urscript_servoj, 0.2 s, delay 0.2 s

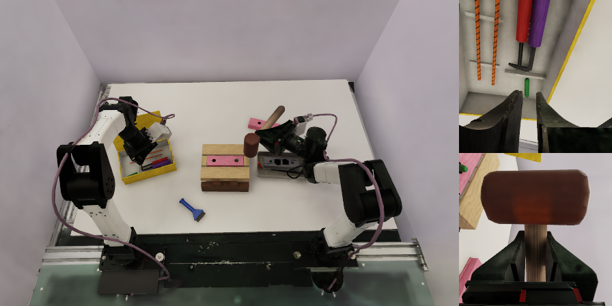R joints 9 92 33 52 -41 85, 356 -111 179, 64 76 -9, 6 7 100, 25. L joints 1 104 79 -62 11 60, 326 313 82, 5 -19 -98, -86 -51 5, 17. Camera -177 -4 944, 52 0 -85, -1 -100 0
servoj([0.1632, 1.6135, 0.5673, 0.9115, -0.7132, 1.4787]) # right
rq_move(185) # right
servoj([0.0250, 1.8157, 1.3762, -1.0831, 0.1948, 1.0556]) # left
rq_move(207) # left

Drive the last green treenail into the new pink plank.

rq_move(253) # right
servoj([0.0597, 1.8822, 1.4145, -1.2001, 0.0467, 1.1471]) # left
rq_move(209) # left
